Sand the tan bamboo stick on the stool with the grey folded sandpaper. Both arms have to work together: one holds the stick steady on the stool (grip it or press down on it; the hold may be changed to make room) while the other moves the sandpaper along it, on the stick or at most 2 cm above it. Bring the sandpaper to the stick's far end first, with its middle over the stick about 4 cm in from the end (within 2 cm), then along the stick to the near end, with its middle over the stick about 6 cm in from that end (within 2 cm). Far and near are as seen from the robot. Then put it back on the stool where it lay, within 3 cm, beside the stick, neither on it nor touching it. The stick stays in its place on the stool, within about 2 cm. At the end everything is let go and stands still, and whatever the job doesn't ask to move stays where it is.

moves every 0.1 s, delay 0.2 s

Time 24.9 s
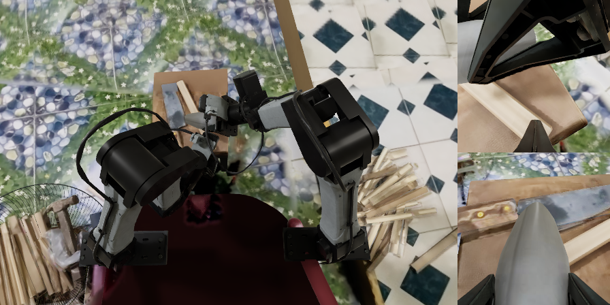C575 R482690322421561509508496600051 L486695307536558573590499457000

R503507507494522496500 L476482498501519503500
R503506509496522496500 L477480495502523502500
R503505508496520497500 L478478496503522501500
R503505508497521497500 L480476494505524501517
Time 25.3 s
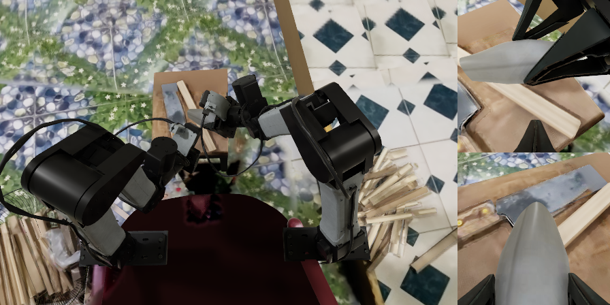C575 R483691324425563522528500596051 L475687309542559569586498448000

R504504510497523497500 L478477491505526501517
R503504508498521497500 L481476495507524500511
R504504509498522497500 L482470500510526499516
R505503511498523497500 L478467501511527499516
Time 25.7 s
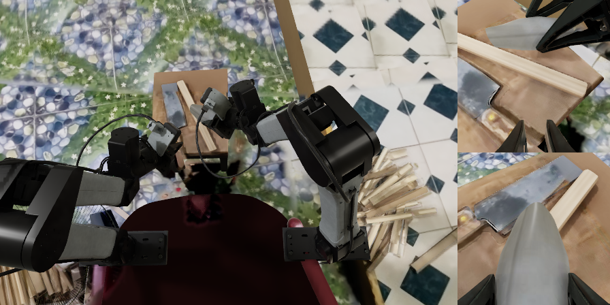C575 R483691327432564535547502588051 L463683304554563556574495433017

R505503510498521497500 L479467504513524499508
R505502511499522498500 L477466506516526499517
R505501512500524498500 L471469502514527499517
R505502510500521498500 L473475506516523500507
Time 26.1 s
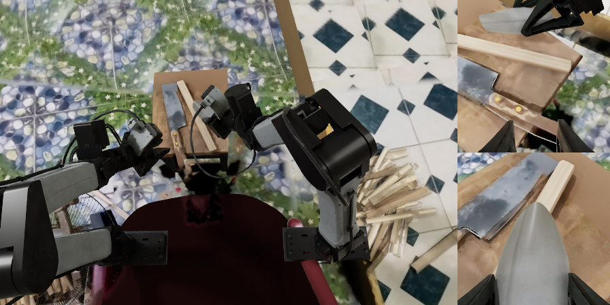C575 R484692329439566544561503579051 L455678300567563540559487421042

R506502511500524498500 L484483512520518502540
R507501514500527498500 L493491510516512503540
R507501515500529498500 L497495506509506501527
R507500517500531498500 L496497505505502500510
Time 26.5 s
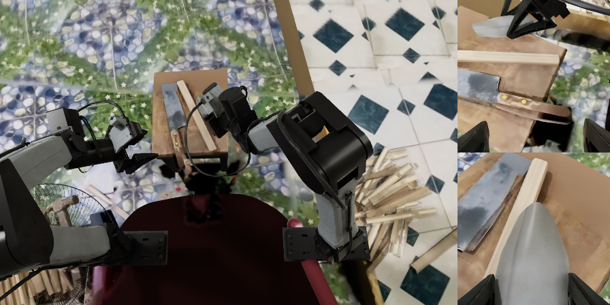C575 R485692331450567554575503566051 L449672301574559533543496410089

R506497521502532499500 L496497505502501499505
R506497522502532499500 L496497505
R507500521502532498500 L496498505
R508503519502533498500 L496498506
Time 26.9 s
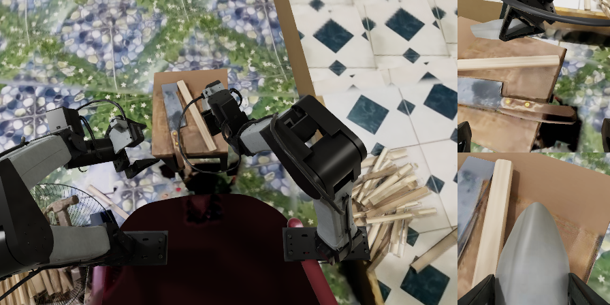C575 R487692334466570563590503544051 L450672300574559533541499409098

R508506518502533498500 L496498505
R509508516502533498500 L496498505
R509506516503533498500 L496497505
R509505516504532498500 L496497505
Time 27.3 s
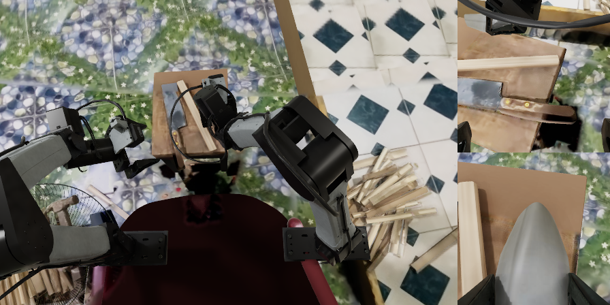C575 R488691339486572568598502518051 L450672301574559533541500409098

R507510514505528498500 L496497505
R507517512505525498500 L496497506
R506526506504518497500 L496497506
R505530503504512497500 L496497505
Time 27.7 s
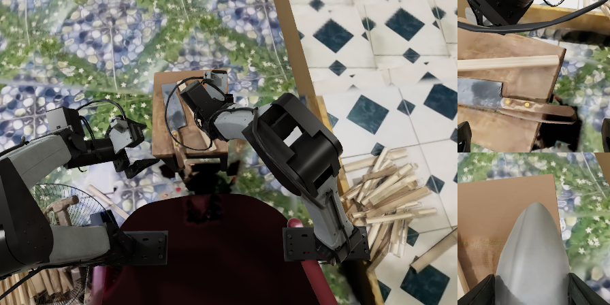C575 R490692343503573569600501495051 L450672301574559533541500409098

R504528500504507496500 L496497506
R501524501504505496500 L496497506
R501520500503504496500 L496497506
R501518500503503496500 L496497505
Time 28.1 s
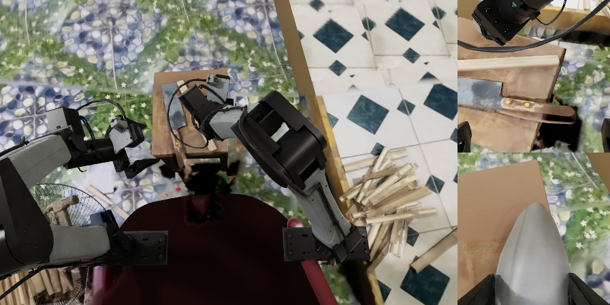C575 R492700343509573568599501485051 L450672301574559533541500409098

R500516500503503496500 L496497505
R500516500503503496500 L496498504
R501517500503503496500 L497499504
R500517500503503496500 L497499504
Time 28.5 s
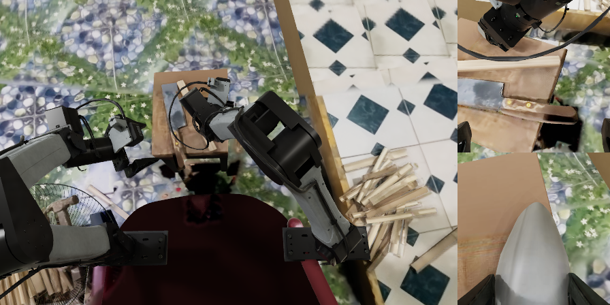C575 R492703343510573568599501485051 L449672301574558533541500409098

R500515500503503496500 L497499503
R501515499502503496500 L497499503
R501514498502502496500 L497499503
R501513498502502496500 L497498504
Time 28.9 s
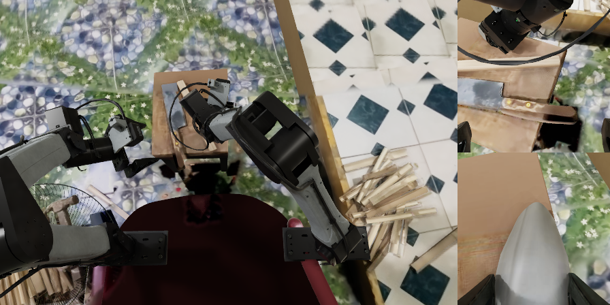C575 R492705343510572568599501484051 L449672301574558533541499409098

R501514498502502496500 L497498503
R501514497501502495500 L497498504
R502514497501502495500 L497499503
R501513497501502495500 L497499503
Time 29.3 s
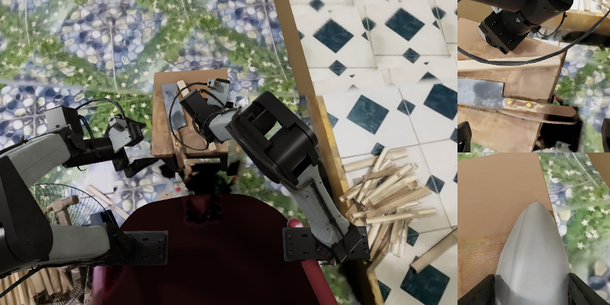C575 R492705344510572569599501484051 L449672301574558533541500409098

R501513497501502495500 L497499503
R501513497501502496500 L497499503
R501514497501502496500 L497499503
R501513497501502495500 L498499503
R502513497501502495500 L499499502
R501513498501502496500
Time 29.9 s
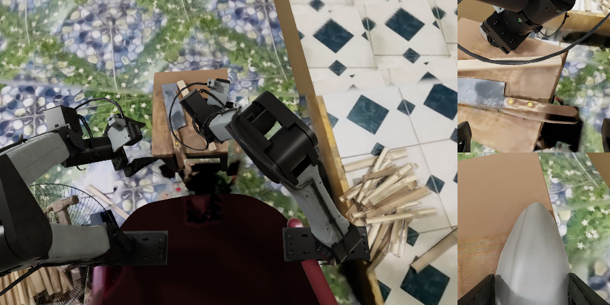C575 R492705344510572569599501484051 L449672302574558533541499409098

R501513498501502496500
R501513497501502495500
R501514497501502495500
R501513497501502496500
R502513497501502496500
R502513497501502495500
R502513497501502495500
R501513497501502496500
R501513497501502496500
R502513497501502495500
R501513497501502495500
R502513497501502496500
R502513498501502496515
R502513497501502495515
R502513497501502495508
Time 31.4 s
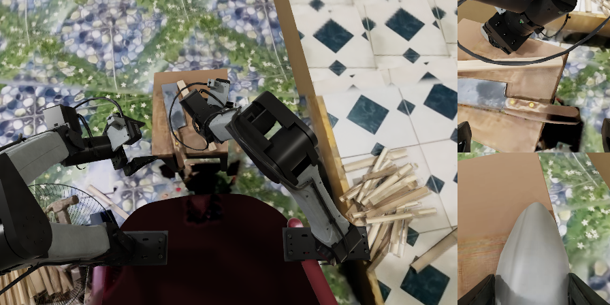C575 R492705344510572569599501484057 L448671302575558533541499409098

R501513497501502496500
R501513498502502496500
R501513498501502496500
R499494499502501499500
R497475501502500502500
R498462498
R499451498503500501500
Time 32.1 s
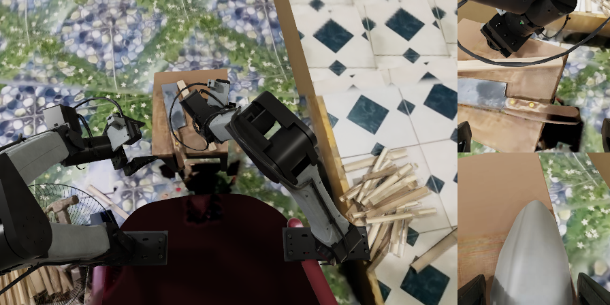C575 R492705343510573568599501485066 L448671302575558533541499409098

R504450494504501500515
R511455488503502499515
R518459482502502498525
R521458481502502498518
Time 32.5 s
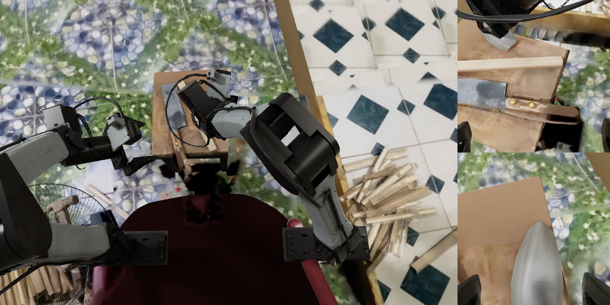C575 R492688342507572569599504486080 L448671302575558533541499409098

R515471487502502498509
R507485495502502498500
R504499498501502497500
R505505497501502497500
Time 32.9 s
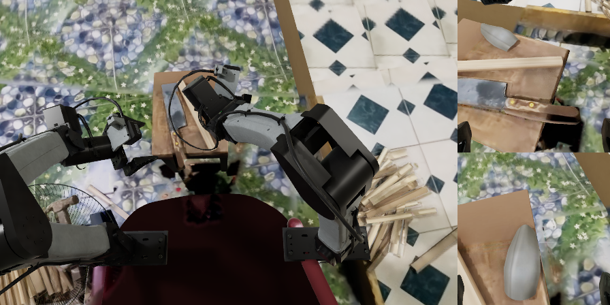C575 R496676338506571570599506486097 L448671302575558533541499409098

R504504498501502497500
R504504498501502497500
R503503499501502497500
R503503499501502497500
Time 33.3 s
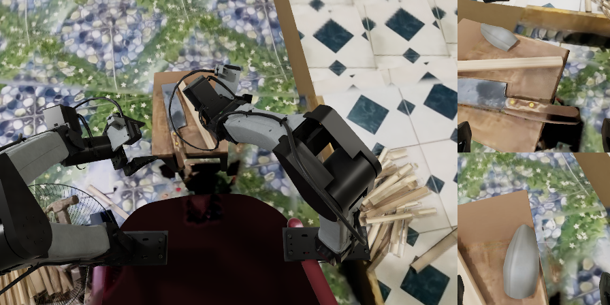C575 R497677337506572569599505486098 L448671302575558533541499409098

R503503499501502497500
R503502499501502497500
R503502499501502497500
R503502500502502498500
R503502500502502498500
R503502500502502498500
R503502500501502497500
R503502499501502497500
R503502500502502497500
R503502500502502498500
R502502500502502498500
R503502500502502498500
R503502500502502497500
R503502500501502497500
R503502500501502497500
R503502500502502497500
R502501500502502498500
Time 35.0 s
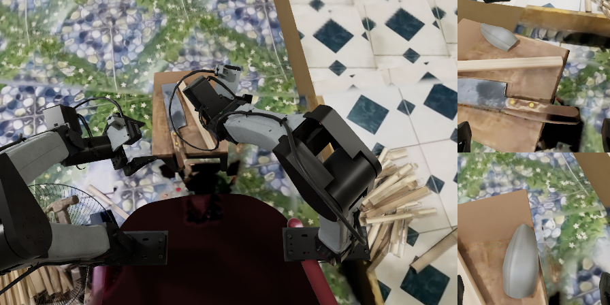C575 R497677337507572569599505486098 L448671302575558533541499409098

R503502500502502498500
R502502500502502498500
R502502500502502498500
R503502500501502497500
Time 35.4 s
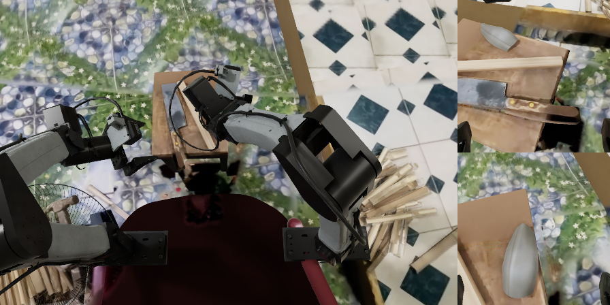C575 R497677337506572569599505486098 L448671302575558533541499409098

R503502500501502497500
R502502500502502498500
R502501500502502498500
R502502500502502498500
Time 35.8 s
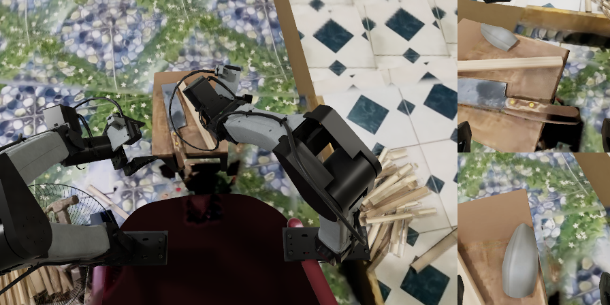C575 R497677337507572569599505486098 L448671302575558533541499409098

R502502500502502498500
R502502500502502498500
R503501500502502498500
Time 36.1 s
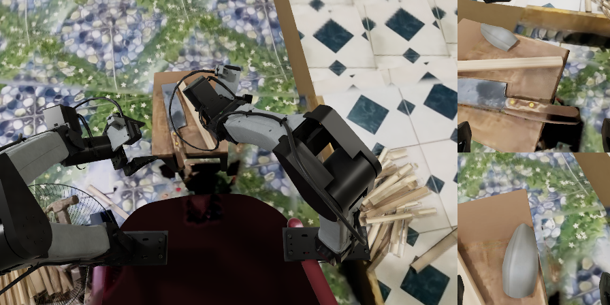C575 R497677337506572569599505486098 L448671302575558533541499409098

done
